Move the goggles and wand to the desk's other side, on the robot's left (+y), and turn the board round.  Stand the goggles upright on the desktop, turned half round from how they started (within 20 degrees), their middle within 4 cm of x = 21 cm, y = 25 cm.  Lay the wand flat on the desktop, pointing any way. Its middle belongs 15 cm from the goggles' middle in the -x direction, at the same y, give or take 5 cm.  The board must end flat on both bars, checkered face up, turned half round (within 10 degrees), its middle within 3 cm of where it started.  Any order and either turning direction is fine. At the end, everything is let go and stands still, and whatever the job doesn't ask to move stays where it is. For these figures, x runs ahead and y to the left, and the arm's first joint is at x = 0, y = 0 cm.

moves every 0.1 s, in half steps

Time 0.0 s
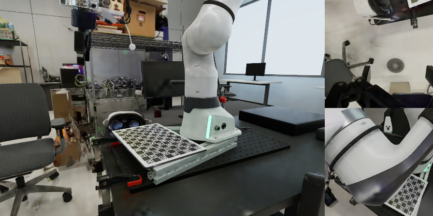C512 R430498413484597517519520404088e553395410

R503508508499518498500
R507514514497534499500
R514526527495560498500
R517532537494578496500
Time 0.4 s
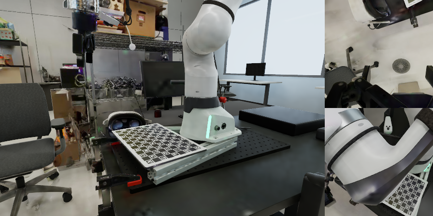C512 R431500415487598518502519402088e552395409

R520538540494592496500
R520540540492598496500
R520540540492602496500
R518538540490604497500
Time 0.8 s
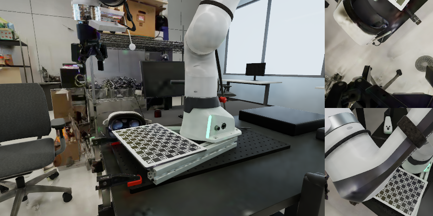C512 R435507422497598518456515411088e547394407

R517536538490606497500
R517536538491606499500
R519536536491606499500
R519538536492606501500
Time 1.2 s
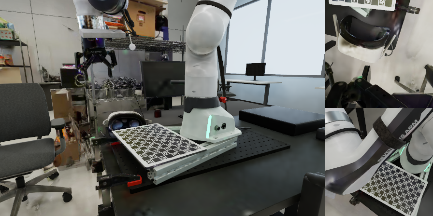C512 R439513428505599512417511445088e541393405

R518538534492606503500
R518538534493606504500
R517540532494606506500
R519542531496606508500
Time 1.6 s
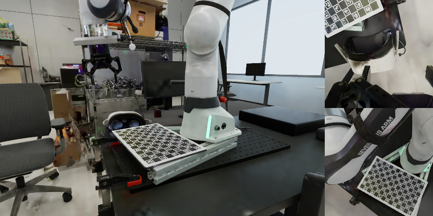C512 R442519433508600506400508495088e538393405

R523544530497606510500
R525544529497606510500
R524544528499606509500
R526544527499606511500
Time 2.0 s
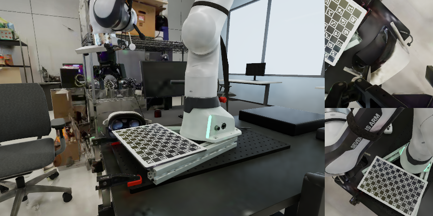C512 R446525439506600501411505546088e535393405

R524544528501604510500
R526542525501600510500
R522536522501588508500
R519530519503576508500
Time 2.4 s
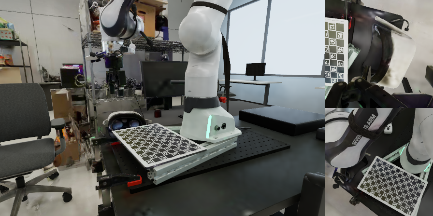C512 R450531443502600500442501582088e534393405

R510518511502552506500
R503510503501530504500
R497504499499516504500
R496502499499510503500
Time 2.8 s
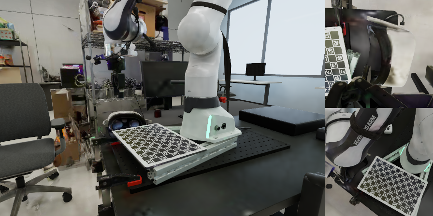C512 R451533444501600500456500590088e533393405

R496502499499506503500
hold
hold
hold
R503518509501508502500
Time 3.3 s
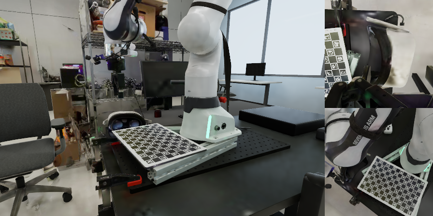C512 R451533444501600500457500590088e533393405

R510534522501510502500
R519556530500512500500
R522572535500512500500
R519580530500510500500
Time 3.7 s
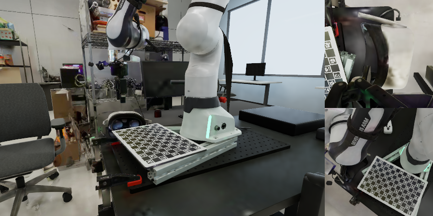C512 R453540448499600500462500592088e527393408

R515584526499508498500
R508582518
R505576513
R501556510
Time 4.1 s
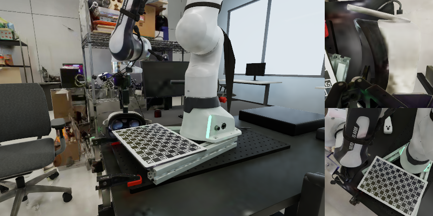C512 R455551449500600500464500593088e517395415

R498546511
R496538512
R494534515
R496526514
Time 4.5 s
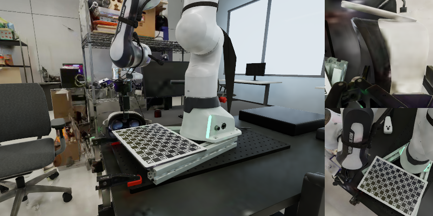C512 R456557449500600499464501593088e510397419

R496524512
R496520512
R496520512
R496520512
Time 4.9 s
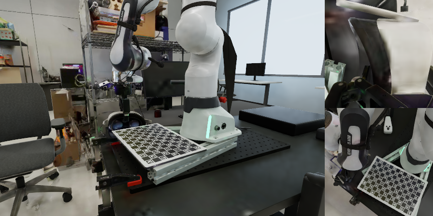C512 R456560449500600499465501594088e507398421

R498522511
R498520511
R498514511
R497508510
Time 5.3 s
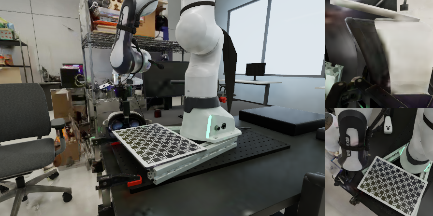C512 R456562450500600499465501594088e504400422

R497504510
R497500510
R497500510503498501462
R497500510503498501462
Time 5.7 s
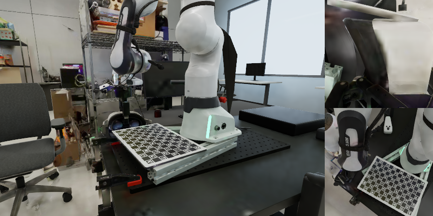C512 R455562450500600499465501594084e504400423

R499500509502498499466
R500500506502498499467
R500500506502498499467
R500500506502498499467
R500500506
R500500506
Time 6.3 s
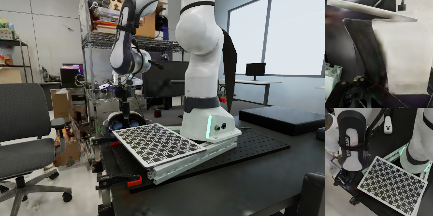C512 R455562450500600500465500594083e504400423

R500500506
R500500506
R499500504
hold
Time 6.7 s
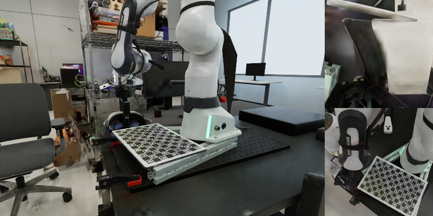C512 R456562451500600500464500593083e504400423

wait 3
R497484499
R497466499
R494432496
R493398492
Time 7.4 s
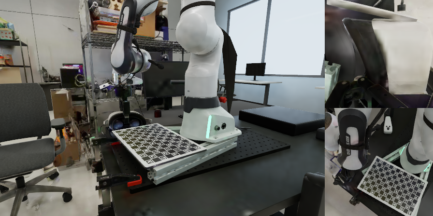C512 R455561451501600500464500593082e506399421

R491366474500494500490
R493346456501490502490
R497356423499476498490
R503372393497462497490
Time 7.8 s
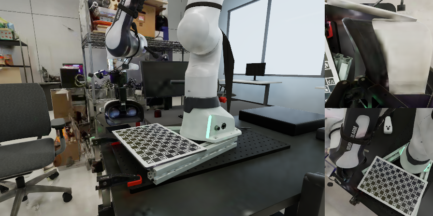C512 R452545446503600499458502591081e520394412

R512406363495442491490
R519434345492428488490
R525454339490418484490
R529466340488414483490
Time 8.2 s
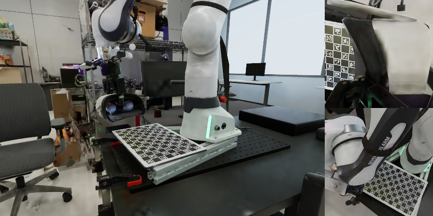C512 R453537425511599500431508572081e532393405

R534470347488410483490
R537470350488408483490
R542470357488408485490
R544468358488408485490
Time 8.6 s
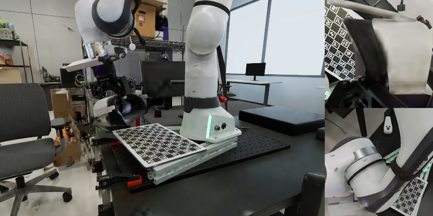C512 R458536403520598503408518534081e534393403

R546468364487408487490
R549468365487408487490
R552472368488408489490
R552474370488406489490
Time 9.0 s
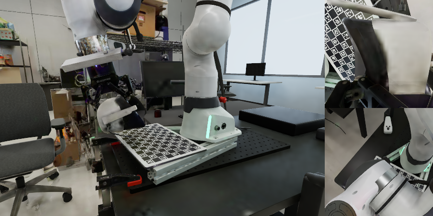C512 R464535383523597510403524489081e536393402

R557476370487406492490
R559478370485406494490
R563480370485408494490
R563484370484408497490
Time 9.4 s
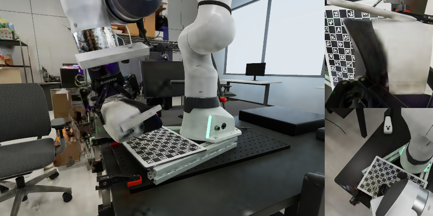C512 R473535364519597515420524446081e538393401

R567488369483408500490
R568492366482406502490
R576496366480406503490
R582500364478408503490
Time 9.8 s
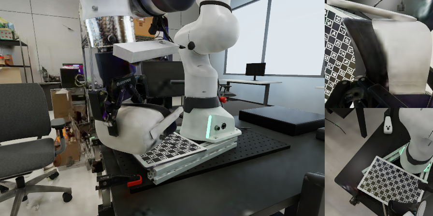C512 R483535345509598515452517414081e540393401

R592502367477408502490
R599504369477408502490
R602510378480414503490
R600518385480420503490
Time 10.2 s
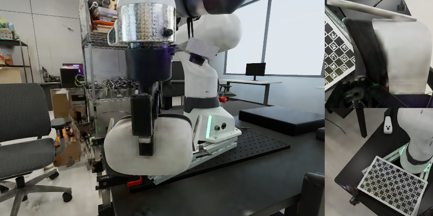C512 R497537326501600507494507400081e539393399

R581536411484436501490
R561552432487448498490
R532568459493464498490
R514580478497478497490
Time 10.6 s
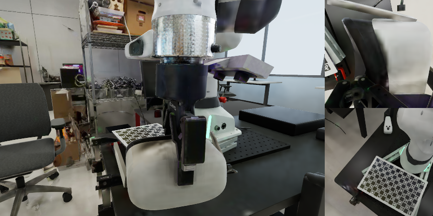C512 R506544317498600501519501402081e533394392

R502576489499488496490
R499568492499496496490
R497552492
R492538490
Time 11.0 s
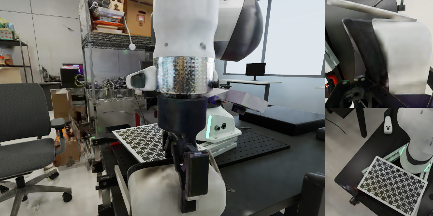C512 R507555318500600502522502403081e520397383

R492518488
R492504488
R494494487
R494490487
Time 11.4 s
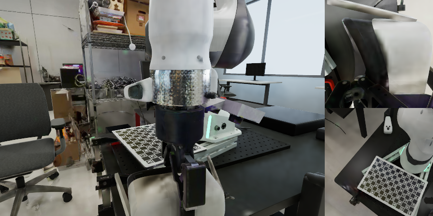C512 R507558318501600502522501402081e516399380

R492488490
R493488492
R493488492
R493488492
R493488492
R494488494
R494490494
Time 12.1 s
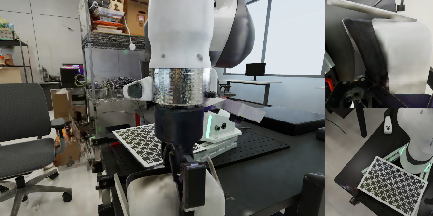C512 R507558317501600501522501402081e516399380

R497490497
R497492499
R497492499
R498492501
R497498503
R498504505
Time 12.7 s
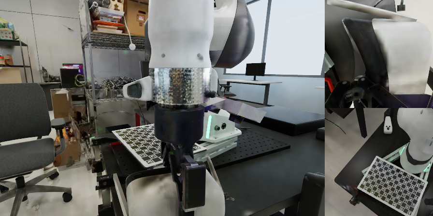C512 R506558317501600501522501402081e515399380

R498510507
R501516508
R503522509
R505522509
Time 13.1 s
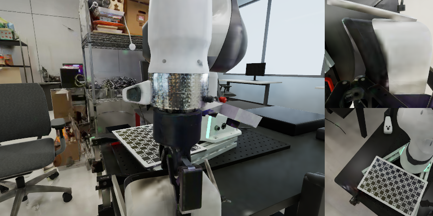C512 R505560318500600501522501402081e514400379

R506516506
R507508502
R506502498498500501514
R503498497498498501507
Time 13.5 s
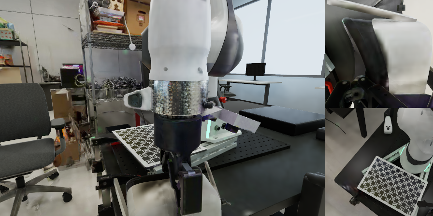C512 R506562318500600501522501402084e512401377

R501498497498498501507
hold
R503500503
R504500505
R504500507
R504500507
R504500507
R504500507
R504500507
R504500507
R503500508
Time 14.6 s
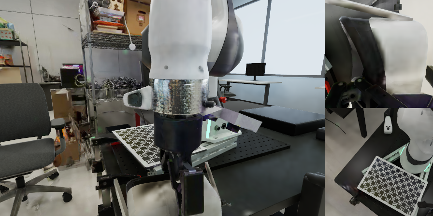C512 R506561317500600500522500403088e512401377

R503500508
R500500506
R500500506
R500500506
R500500506
R500500506
R498500505
R498500505
R497498503
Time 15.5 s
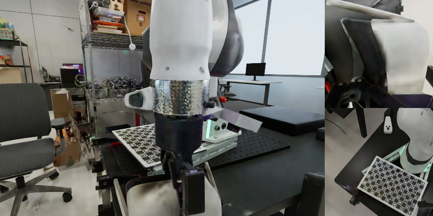C512 R506561318500600500522500403088e512400378

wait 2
R499480503
R499464503
R497436503
R493414509503500501500
